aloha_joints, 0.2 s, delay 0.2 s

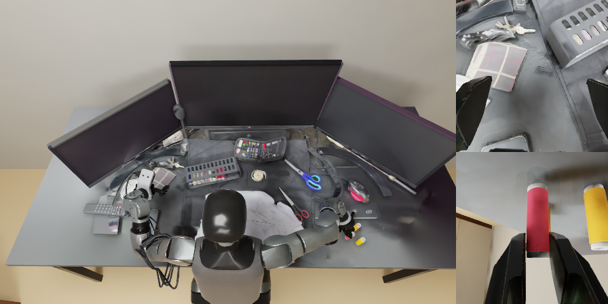R joints -58 -74 86 36 -2 33 67, 149 -482 57, -39 -54 -74, 83 -56 -2, 16. L joints -21 55 37 -23 -5 83 -67, 282 298 172, 73 -25 -63, -30 -95 4, 82. Camera -188 -16 1130, 55 4 -83, 5 -100 -1
[-0.368, 0.963, 0.641, -0.410, -0.081, 1.442, -1.163, 1.00, -1.004, -1.297, 1.501, 0.635, -0.027, 0.578, 1.164, 0.19]

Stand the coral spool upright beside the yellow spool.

[-0.368, 0.963, 0.641, -0.410, -0.081, 1.442, -1.163, 1.00, -0.986, -1.270, 1.503, 0.719, -0.022, 0.566, 1.147, 0.00]
